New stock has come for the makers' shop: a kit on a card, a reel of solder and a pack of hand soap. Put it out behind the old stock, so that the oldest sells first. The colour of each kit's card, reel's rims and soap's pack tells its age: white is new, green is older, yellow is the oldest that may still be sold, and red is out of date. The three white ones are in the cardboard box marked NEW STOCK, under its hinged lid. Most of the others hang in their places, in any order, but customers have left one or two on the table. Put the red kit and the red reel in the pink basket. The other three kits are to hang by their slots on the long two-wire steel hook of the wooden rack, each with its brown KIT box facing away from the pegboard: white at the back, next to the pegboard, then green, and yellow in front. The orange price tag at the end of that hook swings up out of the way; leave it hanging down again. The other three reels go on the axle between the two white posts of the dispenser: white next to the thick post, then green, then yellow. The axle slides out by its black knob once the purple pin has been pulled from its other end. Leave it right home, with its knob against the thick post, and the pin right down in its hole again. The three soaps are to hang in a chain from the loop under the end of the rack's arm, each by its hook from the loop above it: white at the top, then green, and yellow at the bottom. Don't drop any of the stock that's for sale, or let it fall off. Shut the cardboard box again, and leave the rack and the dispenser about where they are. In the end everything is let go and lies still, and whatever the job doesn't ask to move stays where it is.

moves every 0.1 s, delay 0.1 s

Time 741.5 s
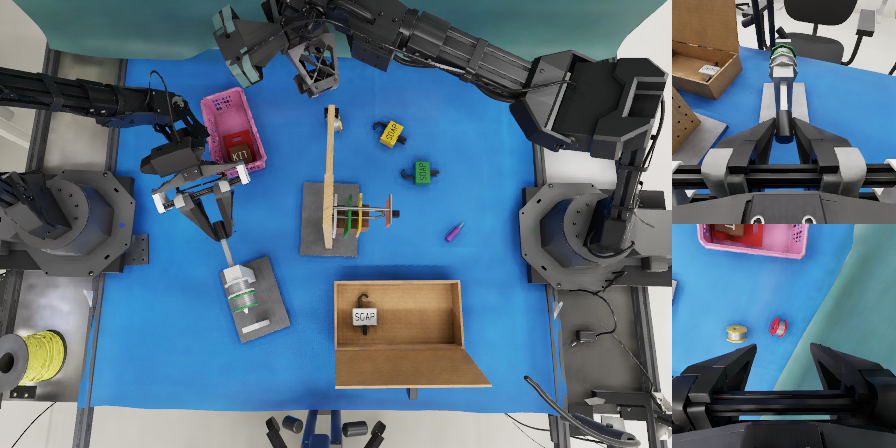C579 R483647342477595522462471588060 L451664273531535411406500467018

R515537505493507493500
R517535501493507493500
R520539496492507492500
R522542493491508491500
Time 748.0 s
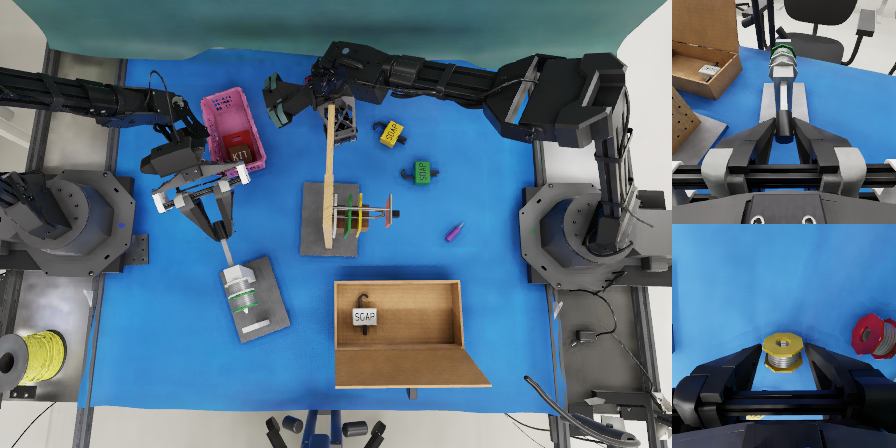C579 R498688335498600500474500596041 L451664273531535411406500467018

R501500499500500500484
R500500499500500500484
R501500499500500500492
R501500500500500500492
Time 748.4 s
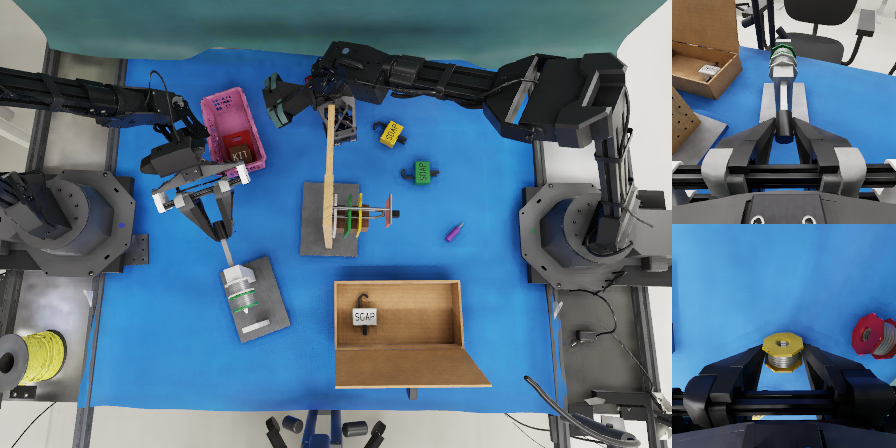C579 R498688335498600500474500596038 L451664273531535411406500467018

R501500500500500500492
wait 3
R498483501
R497468503501499501490
R485449510506497505490
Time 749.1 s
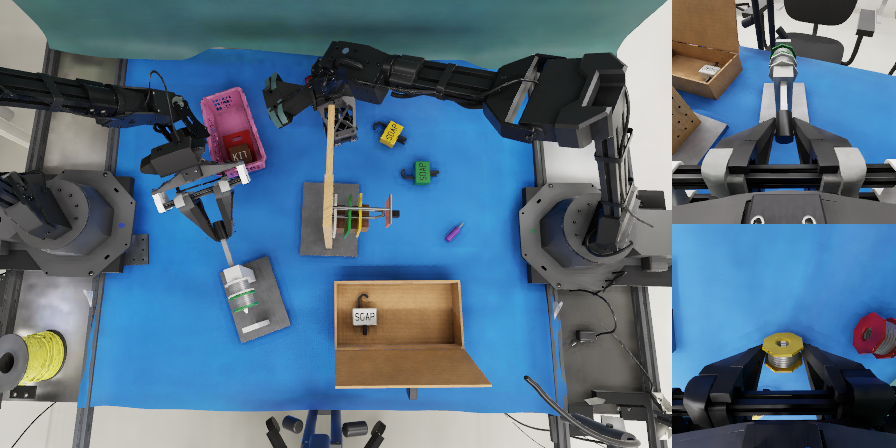C579 R499687335500600498473502596038 L451664273531535411406500467018

R474434518511494509490
R470426517513493511490
R471423514514492511490
R474421505514491511490
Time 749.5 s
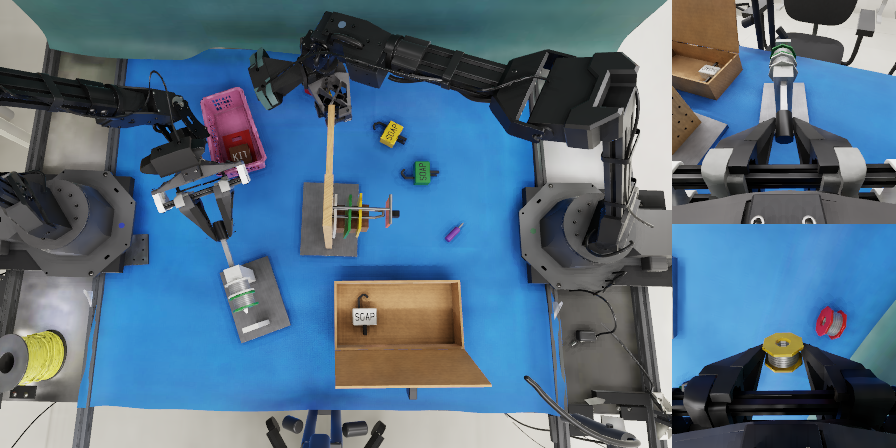C579 R492669341492599510467488594038 L451664273531535411406500467018

R476419499514490511490
R480419487513489511490
R483420479512488510490
R487426467511485510490
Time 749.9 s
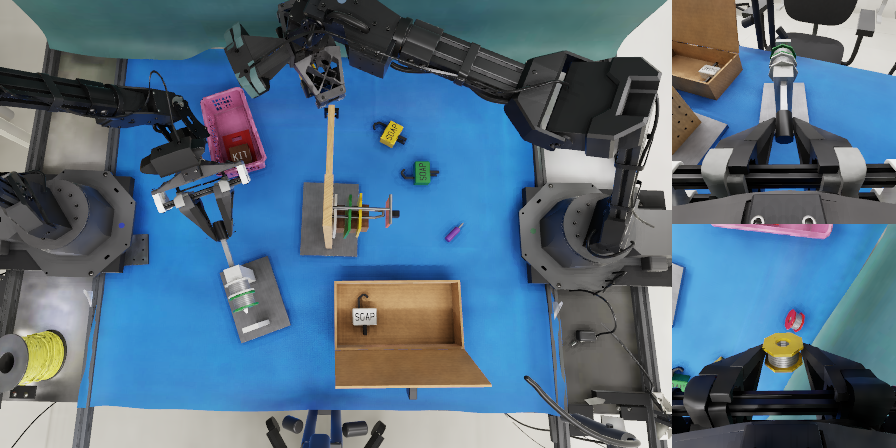C579 R485647339482596521457473586038 L451664273531535411406500467018

R489431457511483509490
R492446454509484508490
R494462454506484505490
R496472458505485503490
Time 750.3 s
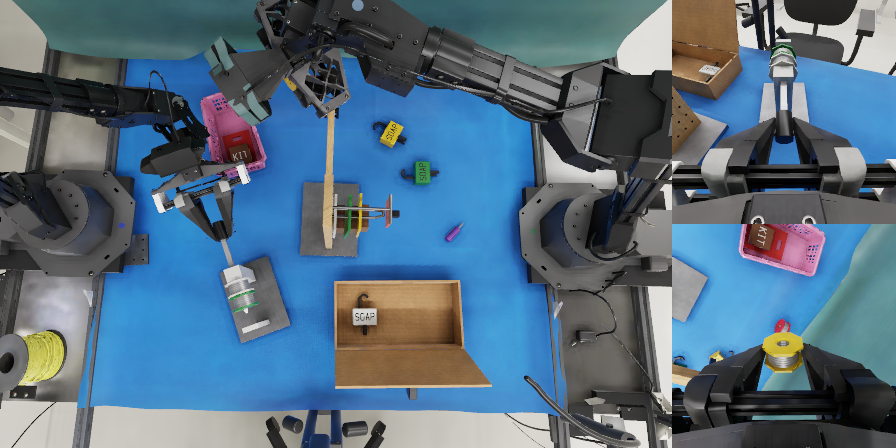C579 R482630324471592525443462573038 L451664273531535411406500467018

R495480459504486503490
R493485457503485503490
R492488457502485502490
R490491458502485502490
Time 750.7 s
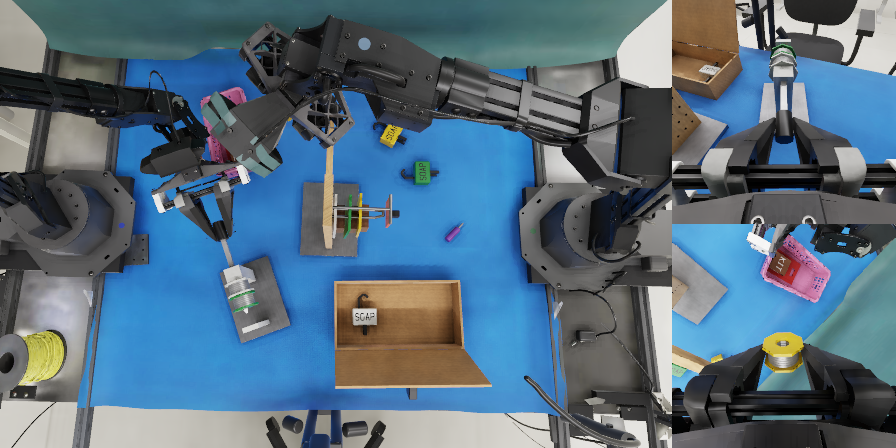C579 R479628311466591523431460560038 L451664273531535411406500467018

R489494458501485502490
R488495459501486502490
R487497458501485503490
R486499458501485503490
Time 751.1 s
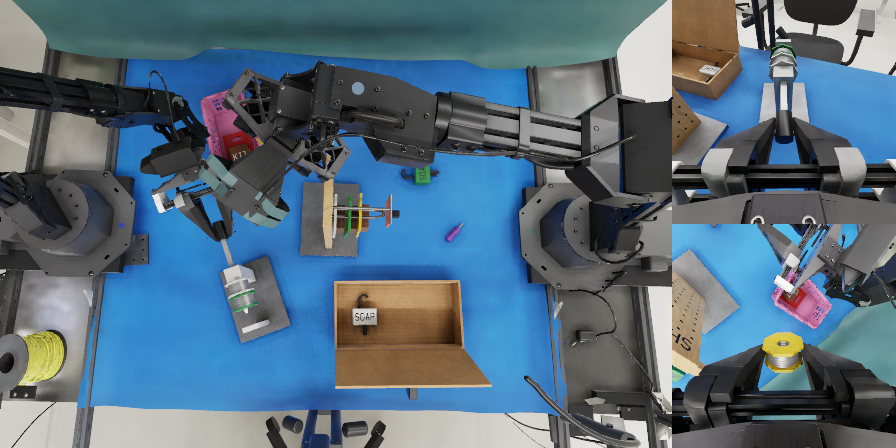C579 R475627297462591517422458546038 L451664273531535411406500467018

R486501460501485503490
R487504459500485502490
R488508458500484502490
R490507460500486503490
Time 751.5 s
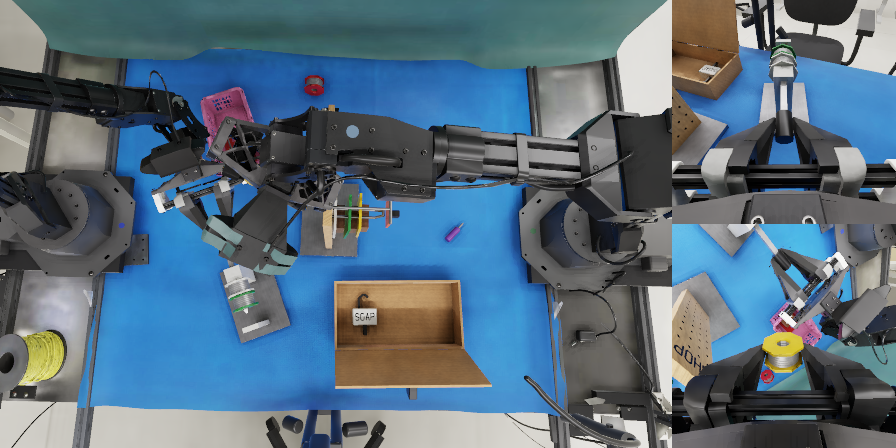C579 R471628284457590511415456530038 L451664273531535411406500467018

R493508459500485503490
R495509457500484503490
R497508461500486503490
R499509460500486503490
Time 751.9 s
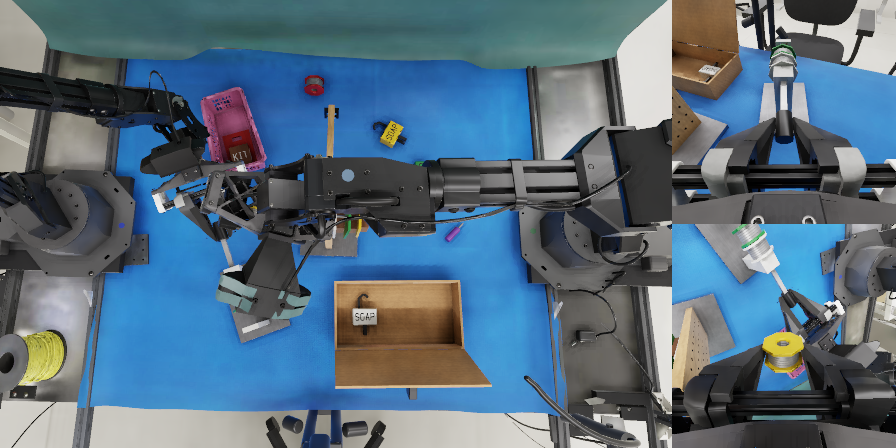C579 R469632271454588503412454513038 L451664273531535411406500467018

R501510460500485504490
R502507464500486504490
R503508463500485504490
R503509463500485504490
